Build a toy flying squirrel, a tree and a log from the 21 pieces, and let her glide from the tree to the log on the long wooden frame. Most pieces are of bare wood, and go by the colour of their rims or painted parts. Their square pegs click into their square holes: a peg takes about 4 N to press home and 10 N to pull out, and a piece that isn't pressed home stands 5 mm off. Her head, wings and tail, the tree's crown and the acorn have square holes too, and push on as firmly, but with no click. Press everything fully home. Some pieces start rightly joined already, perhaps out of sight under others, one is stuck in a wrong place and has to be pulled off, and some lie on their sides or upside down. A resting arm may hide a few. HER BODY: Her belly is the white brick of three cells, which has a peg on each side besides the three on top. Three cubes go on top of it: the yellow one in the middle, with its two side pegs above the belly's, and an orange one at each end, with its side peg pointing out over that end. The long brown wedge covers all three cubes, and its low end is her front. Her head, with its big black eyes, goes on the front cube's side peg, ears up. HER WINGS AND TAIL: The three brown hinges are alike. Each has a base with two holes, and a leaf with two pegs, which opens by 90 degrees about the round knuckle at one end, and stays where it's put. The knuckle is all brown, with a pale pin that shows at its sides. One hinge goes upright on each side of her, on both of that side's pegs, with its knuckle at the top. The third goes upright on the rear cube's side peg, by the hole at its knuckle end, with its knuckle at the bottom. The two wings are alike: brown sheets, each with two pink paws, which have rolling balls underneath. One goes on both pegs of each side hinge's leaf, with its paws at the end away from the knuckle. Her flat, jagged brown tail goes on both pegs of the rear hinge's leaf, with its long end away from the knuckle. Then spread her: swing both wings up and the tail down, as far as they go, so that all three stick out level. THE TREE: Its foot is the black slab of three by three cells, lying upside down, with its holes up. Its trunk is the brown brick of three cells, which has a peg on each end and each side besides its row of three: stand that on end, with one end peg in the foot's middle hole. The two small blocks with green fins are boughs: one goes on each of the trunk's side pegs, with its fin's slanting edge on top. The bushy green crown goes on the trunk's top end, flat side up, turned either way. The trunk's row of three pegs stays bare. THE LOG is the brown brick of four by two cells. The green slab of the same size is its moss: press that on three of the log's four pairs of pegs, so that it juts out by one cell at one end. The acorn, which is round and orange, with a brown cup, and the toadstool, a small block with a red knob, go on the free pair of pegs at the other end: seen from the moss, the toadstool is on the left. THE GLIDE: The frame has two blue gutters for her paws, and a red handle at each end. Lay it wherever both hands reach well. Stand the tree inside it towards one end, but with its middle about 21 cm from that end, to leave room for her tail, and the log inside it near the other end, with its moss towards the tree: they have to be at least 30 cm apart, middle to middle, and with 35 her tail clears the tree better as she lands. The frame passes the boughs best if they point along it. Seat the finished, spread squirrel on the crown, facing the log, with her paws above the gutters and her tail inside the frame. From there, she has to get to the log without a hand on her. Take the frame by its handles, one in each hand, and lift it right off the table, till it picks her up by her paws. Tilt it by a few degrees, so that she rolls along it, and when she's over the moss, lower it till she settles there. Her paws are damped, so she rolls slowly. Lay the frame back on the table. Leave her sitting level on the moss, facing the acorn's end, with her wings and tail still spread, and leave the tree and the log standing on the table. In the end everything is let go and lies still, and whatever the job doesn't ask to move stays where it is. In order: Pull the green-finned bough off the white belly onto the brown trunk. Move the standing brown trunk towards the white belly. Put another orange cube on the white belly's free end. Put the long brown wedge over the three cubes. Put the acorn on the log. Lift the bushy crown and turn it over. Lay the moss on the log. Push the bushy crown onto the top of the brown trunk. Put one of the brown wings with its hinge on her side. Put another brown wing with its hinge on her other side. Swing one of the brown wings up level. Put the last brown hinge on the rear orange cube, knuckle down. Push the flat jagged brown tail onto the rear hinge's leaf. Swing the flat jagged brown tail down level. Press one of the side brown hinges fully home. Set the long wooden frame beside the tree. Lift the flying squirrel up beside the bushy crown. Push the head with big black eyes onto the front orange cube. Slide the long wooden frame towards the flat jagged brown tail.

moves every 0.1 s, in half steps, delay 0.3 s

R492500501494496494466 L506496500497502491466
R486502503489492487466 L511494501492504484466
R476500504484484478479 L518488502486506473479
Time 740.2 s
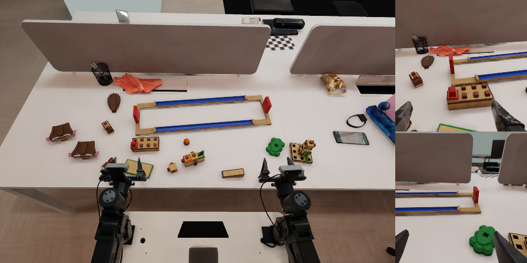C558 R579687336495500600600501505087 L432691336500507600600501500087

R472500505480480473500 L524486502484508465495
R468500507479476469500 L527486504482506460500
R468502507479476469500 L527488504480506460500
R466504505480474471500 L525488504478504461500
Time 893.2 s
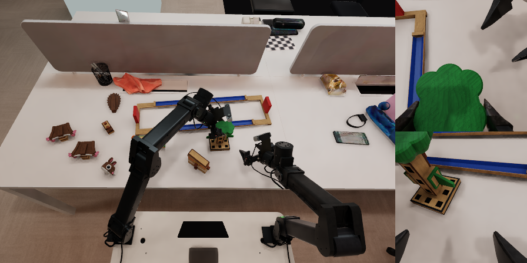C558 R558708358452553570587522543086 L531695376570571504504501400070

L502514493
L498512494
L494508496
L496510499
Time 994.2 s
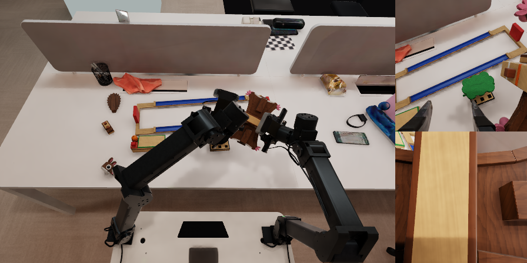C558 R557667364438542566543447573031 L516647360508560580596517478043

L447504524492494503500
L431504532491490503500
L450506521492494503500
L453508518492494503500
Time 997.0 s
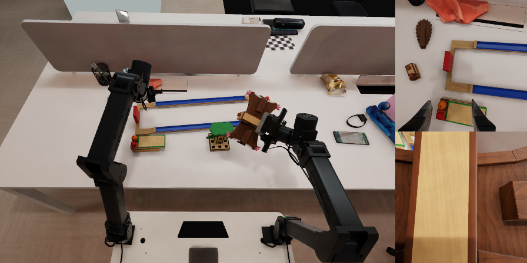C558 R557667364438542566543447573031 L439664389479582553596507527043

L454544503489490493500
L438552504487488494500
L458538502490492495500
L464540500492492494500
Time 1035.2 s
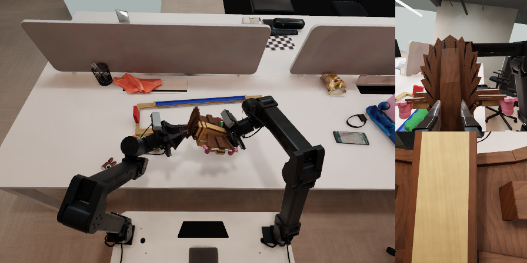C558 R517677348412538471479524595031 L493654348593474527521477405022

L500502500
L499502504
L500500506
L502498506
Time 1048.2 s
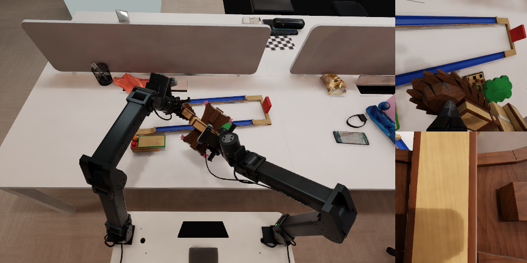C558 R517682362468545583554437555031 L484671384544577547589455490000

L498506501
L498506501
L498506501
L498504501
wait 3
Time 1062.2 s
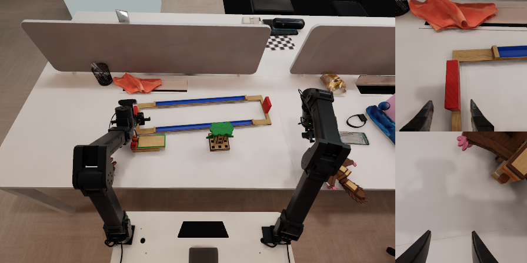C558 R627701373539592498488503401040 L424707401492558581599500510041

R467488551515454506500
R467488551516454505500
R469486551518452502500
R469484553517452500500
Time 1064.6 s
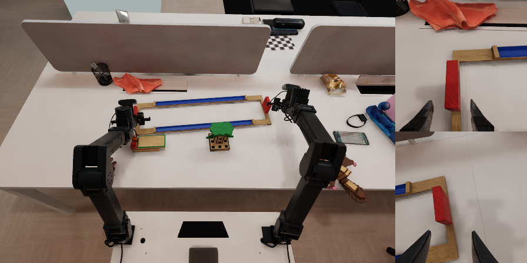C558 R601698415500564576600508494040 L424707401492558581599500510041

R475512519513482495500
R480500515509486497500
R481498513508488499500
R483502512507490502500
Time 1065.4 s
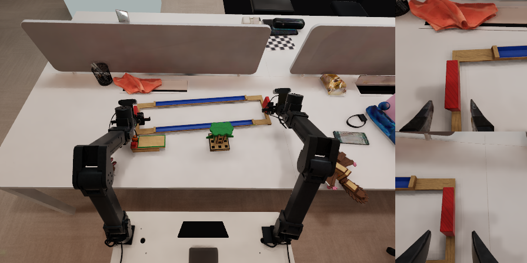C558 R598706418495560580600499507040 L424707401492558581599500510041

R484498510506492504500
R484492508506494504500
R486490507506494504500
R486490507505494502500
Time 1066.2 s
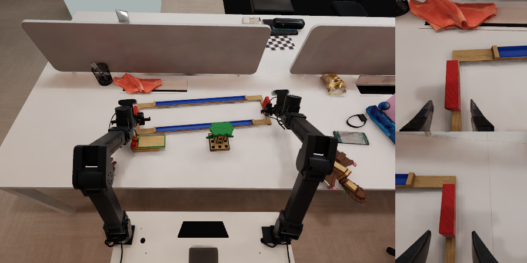C558 R598709419494560580600499508040 L424707401492558581599500510041

R496498501
hold
hold
R498506513 L498510513
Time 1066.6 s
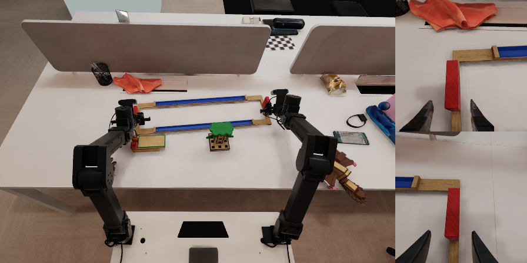C558 R596708420492558581600500510040 L424707401492558581599500510041

R496516525 L496518527
R496514520 L498516520
R498512518 L500512517
R501508521 L498508520
R498512520 L498510520
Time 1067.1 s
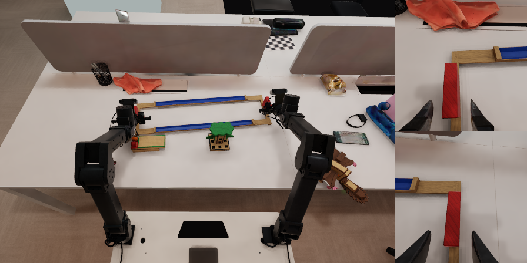C558 R595711423491558581599500511040 L424711404492559580599500510041

R501512515 L499508515
R501508515 L498506513
R503506514 L498506513
R501508515 L498508513
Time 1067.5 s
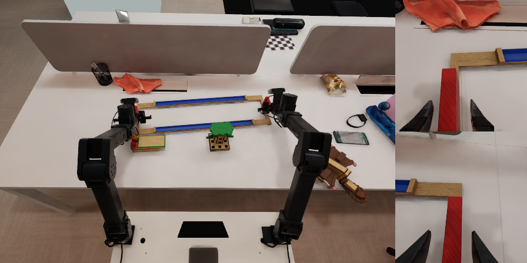C558 R595713426491558581599500511040 L424712408491559580599500510041

R501506510 L499506511
R501504508 L499504509
R503502508 L500502506
R501502504 L499500504
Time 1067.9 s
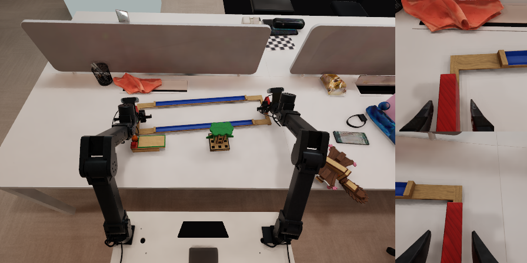C558 R595714428490558581599500512040 L424714410491559580599500510041

hold
hold
hold
hold
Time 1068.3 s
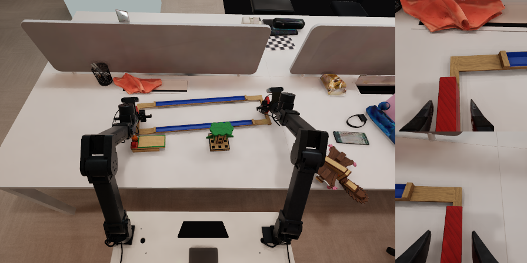C558 R595714429490557581599500511040 L424714411491559581599501510041

hold
hold
R500502500498500501460 L502500499500500500460
R500502500498500501460 L500500500500500500460
R500500500500500500474 L500500500500500500473
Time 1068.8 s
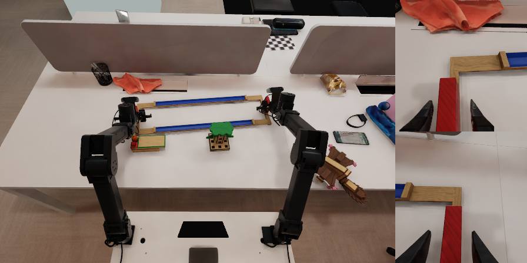C558 R595714429491558581599500511040 L424714411492559581599500510041

R500502500500500500485 L502500499500500500485
R500500500500500500485 L502500499500500500485
R500500500500500500485 L500500500500500500485
hold
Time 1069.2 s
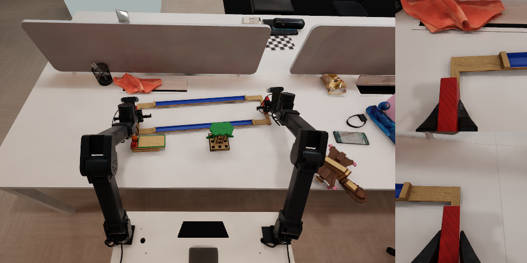C558 R595714429492558581599500510016 L423714411491559581599500510016

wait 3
R500488500 L500488500
R499476498 L500476500
R499446498 L499446498
R499418498 L499416498
R500384500 L501386502
R500368500 L501372502506500500490
R499372492 L498376494
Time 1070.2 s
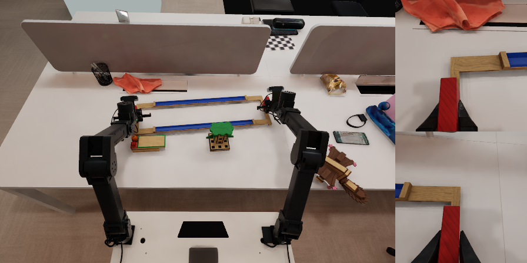C558 R595712429492560579599501510016 L423711410492561579599501510016

R497382484 L497384486
R492398465 L494400470
R489410449 L490412457
R484436436502502499490 L486438446502502499490
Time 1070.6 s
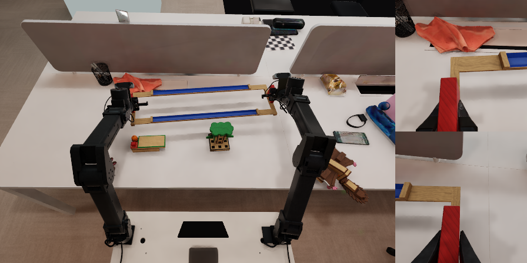C558 R595688429492559580599500510016 L423687410492559580599500510016

R482458428 L484458440
R481472426 L483472438
R489476455 L489476462
R487478456506502500490 L489480462506502500490
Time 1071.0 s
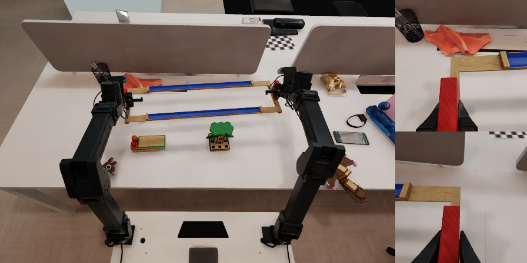C558 R593677419492559580600500509016 L421677402493560580600500509016

R484486442 L485486450506502500490
R482484430 L482486441
R488478451506502500490 L488480460507502502490
R488486451506502500490 L489486462506502500490
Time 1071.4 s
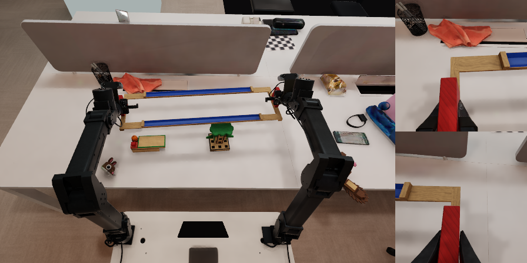C558 R590676405493561579600500508016 L418676390493561579600500508016

R486496439 L485494450
R482498430 L484498442504502501490
R488490460 L490490465506502500490
R489508468504500501490 L490510472
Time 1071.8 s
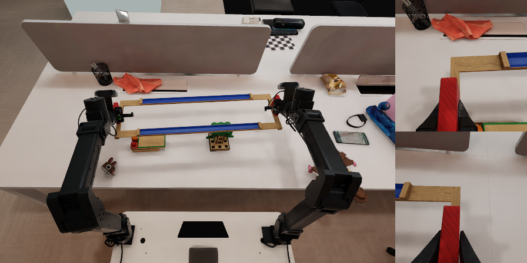C558 R588676395494560580600500507016 L416676382494561579600500507016

R488530460 L488530466
R491524467 L492522475
R494528487507500502490 L496526493507502502490
R495542498509500501490 L496540501509502501490
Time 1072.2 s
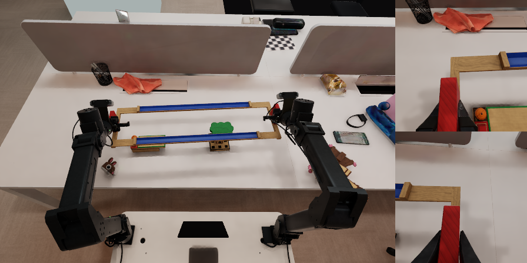C558 R586681383495561579600500506016 L413681371495561579600500506016

R495548498506500500490 L497546499506500500490
R497546503506500500490 L499546504506500500490
R499550509509500501490 L499550511509500501490
R499552509507500502490 L498552511507500502490
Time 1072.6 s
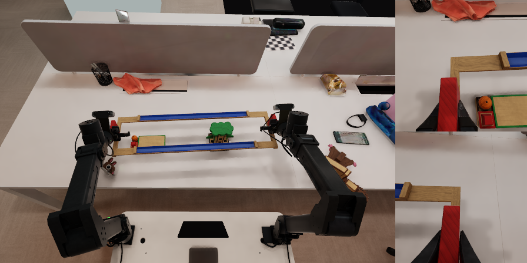C558 R585691380495561579600500506016 L412691368495562579600500506016

R499546509506500500490 L498546511507500502490
R498538511509500501490 L498538511509500501490
R499532511509500501490 L499532511509500501490
R499516511507500502490 L499516511507500502490
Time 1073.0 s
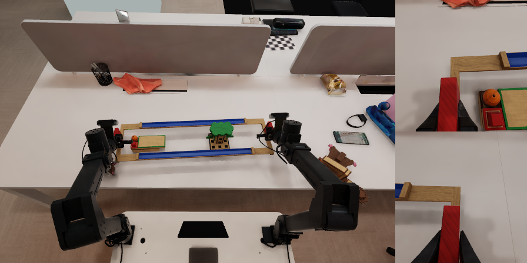C558 R585702379495561579600500506016 L412702368495562579600500506016

R499510509506500500490 L499508511507500502490
R499510509506500500490 L499510509506500500490
R500514506 L498514507
R500510506 L500510506
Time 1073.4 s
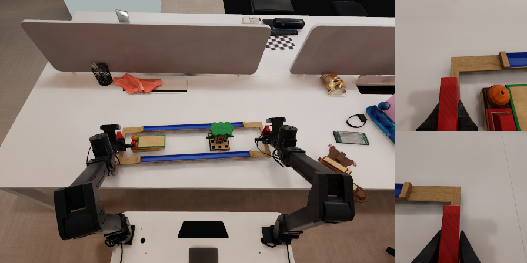C558 R585710380495560580600500506016 L412710369495560580600500506016

R500500506 L500500506
R500500506 L500500506
R500504506 L500504506
R500504506 L500504506
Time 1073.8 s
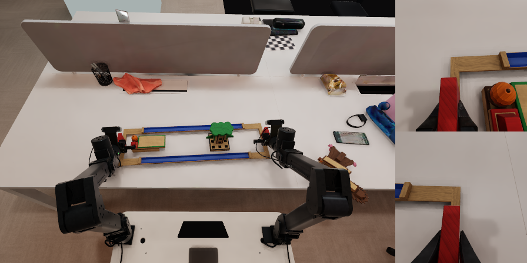C558 R585714380495560580600500506016 L412714369495561579600500506016

R499504504 L499504504
R501506502 L501506502
R500506500 L502506499
R500504500 L502504499
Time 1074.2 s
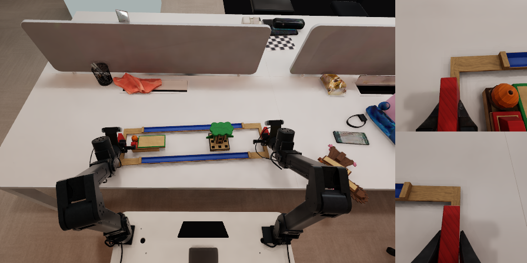C558 R584714381495558581600500506016 L412714370495559581600500506016

R500504500 L500504500
R499504498 L502506499
R499504498 L502506499
R499504498 L501504497
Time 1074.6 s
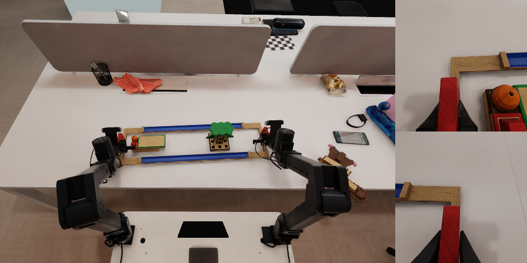C558 R584714381495558581600500506016 L412714370495558581600500506016

R499504498 L501504497
R499504498 L501506497
R499504498 L501504497
L501504497
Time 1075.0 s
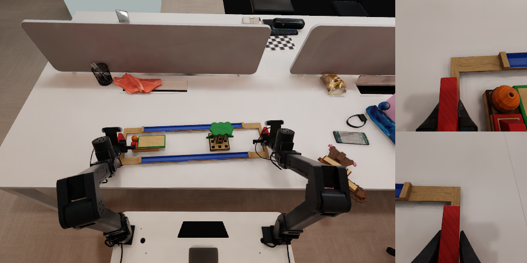C558 R584714381495558582600500506016 L412714370495558581600500506016

L501504497
L501504497
L501504497
R498500501500500500535 L500502500500500500535
R497496503502500499535 L501500502500500500535
R499494504503500501527 L499498503502500499528
R504488507504502501508 L496490506504500501509
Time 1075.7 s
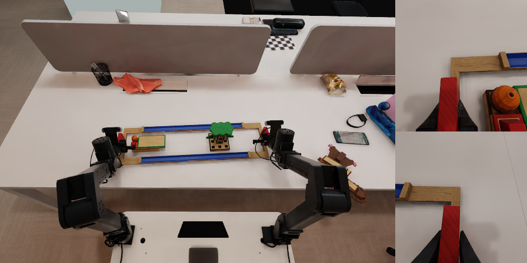C558 R584715381495558581600500506022 L412715370495558581600500506022

R506474494 L496476495
R507460483 L499464484
R510440473 L500450470502498499500
R513432470504500499500 L502444461
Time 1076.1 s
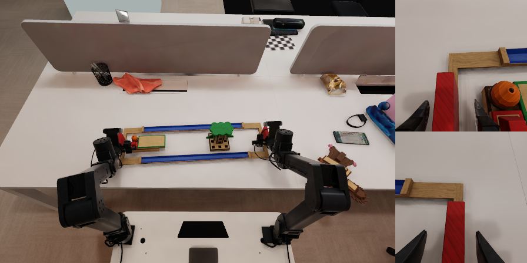C558 R583716380494559581600500507049 L413716369496559580600500506049

R520422485506500494500 L512442456496486493500
R524414502511498490500 L522446452490476489500
R528412514514498487500 L519462456489470487500
R529414517514498485500 L511480458490470489500
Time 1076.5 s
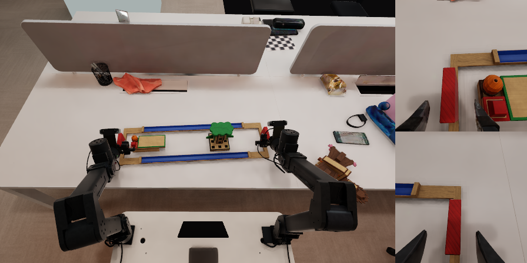C558 R585706376495557582600499506049 L414707363495559581600499507049

R527420518512498485500 L509488463490472491500
R530420513512498485500 L507486466493472492500
R533418510512498485500 L505486465494472494500
R534414507511498483500 L502490461494472494500
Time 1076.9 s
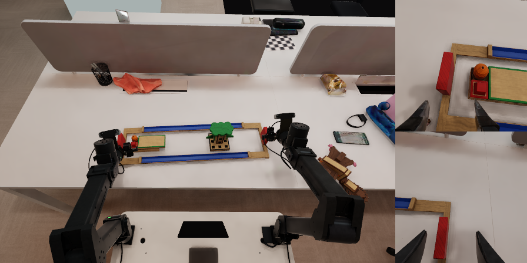C558 R590692378499552585599491507049 L418702355487566574597494522049

R521440506509498489500 L498490475499480496500
R522440501509498489500 L497494473499478498500
R529430498509498484500 L498494469500474500500
R537412498512498481500 L497498459498470501500
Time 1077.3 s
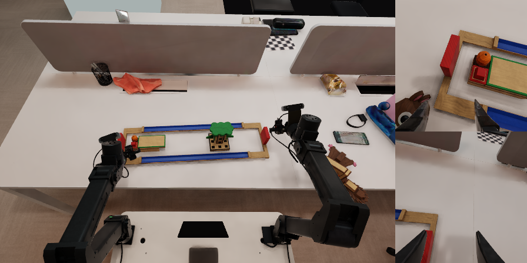C558 R596678380503547588598481507049 L420701347478571567592492538049

R525436498508498487500 L492498471498478501500
R523440494506500485500 L490502472501478502500
R528432488507500483500 L491504467501476504500
R536416488510500480500 L488504460501470504500
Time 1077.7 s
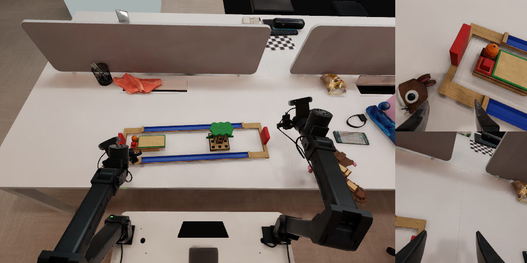C558 R601668380506543590596473507049 L421702341470572562586493550049

R524438490507498485500 L488500472503478503500
R523440486505498484500 L486502473506478506500
R529432480504500482500 L486506471508476510500
R536416477507500478500 L484508465508472512500
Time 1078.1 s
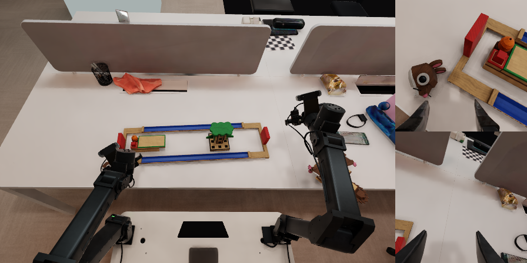C558 R605659379509540591593464507049 L421703335462572558581495559049

R523440481505500484500 L486502477507480508500
R520446478502498482500 L480508484510482509500
R526438470501500478500 L476516485513480513500
R535422465504500475500 L476520485515478514500
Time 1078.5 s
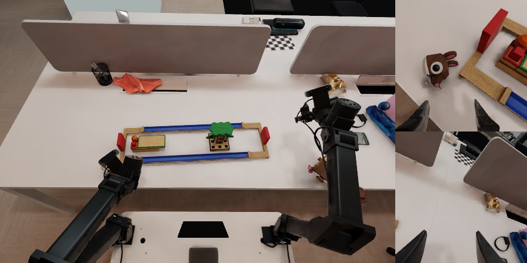C558 R611647376514537592588453506049 L420706329451568554572497569049

R521444476503500484500 L481506494514484510500
R519448470500500483500 L482500504511490507500
R525442462499500477500 L479502513508494506500
R531430454499500473500 L477508514506496504500
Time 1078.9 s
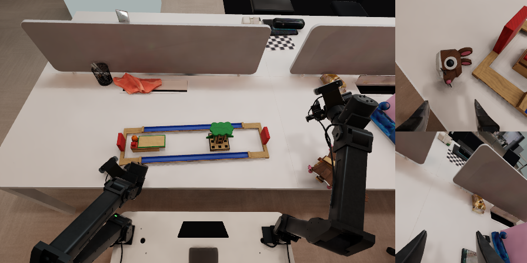C558 R616637372518536592582443506049 L417711326442562552566499575049

R517452469500498481500 L485502512506498504500
R516458465497498480500 L494496508
R522452454493500475500 L498494505
R526442447495500472500 L496494501
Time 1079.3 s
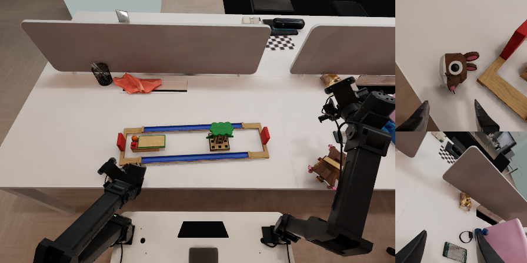C558 R621628366523535591574433507049 L414713327439559553564497577049

R527450442490498470500 L496494501
R528458440483498470500 L496494501
R519470451485498475500 L496494501
R522482448481498475500 L496494501
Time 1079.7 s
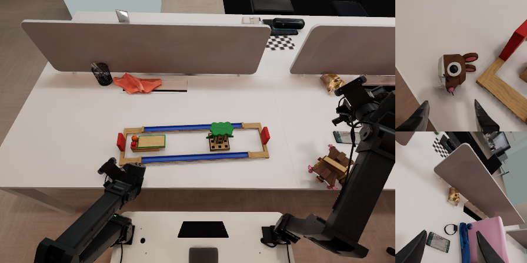C558 R626619358528535589563423511049 L414713328440559553565497576049

R530486439476496472500 L496496501
R539504436468494475500 L499496503
R541522441464492481500
R525522462475492488500
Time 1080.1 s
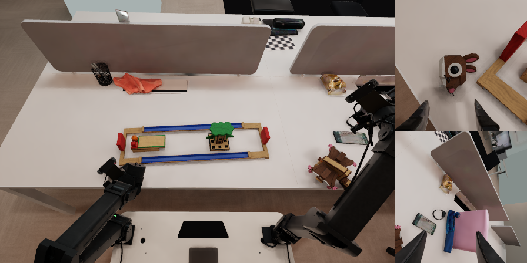C558 R632615348534541584549415521049 L414712328439559553564497577049

R522530471479492494500
R531534473478490499500
R538544470475492500500
R535554473477490506500
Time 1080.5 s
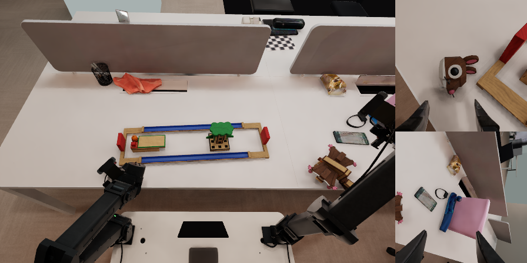C558 R640619340535553577541417538049 L414712328439558553564497577049

R534552476482490508500
R535554479483490512500
R519532487490494508500
R515532488492494509500
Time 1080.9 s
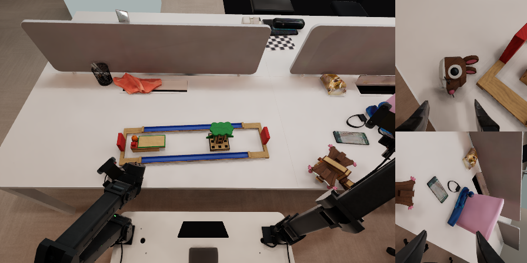C558 R649630335529566569543426552049 L414712328439558553564497577049

R523540486494494513500
R534558482489494518500
R519538487494494513500
R511534490498494511500
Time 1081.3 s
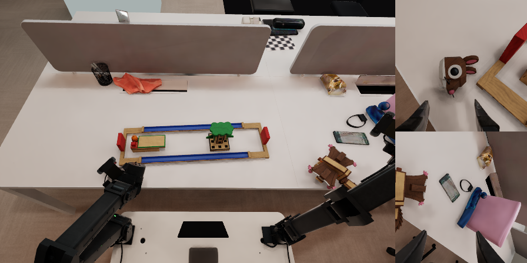C558 R655640333522573564546434559049 L414712328439558553564497577049

R517540488498496513500
R526558485494496519500
R515538488496496514500
R511536490500496513500
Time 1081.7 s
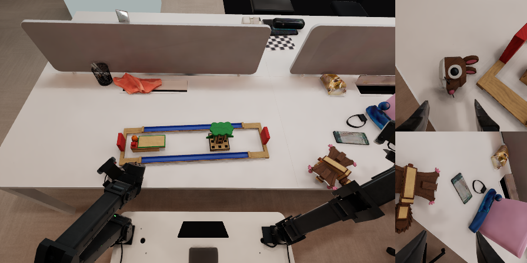C558 R659648331514578561550441564049 L414712328439558553564497577049

R516542490503496514500
R526558489500498519500
R517536494502498512500
R510534492502498512500
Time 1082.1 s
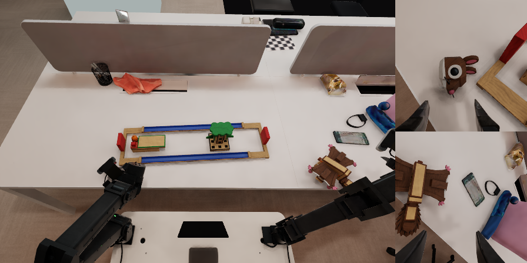C558 R664660329503581558555450567049 L414712328439558553564497577049

R512544492503498516500
R519562487501500521500
R512538492500500513500
R506534494503500514500
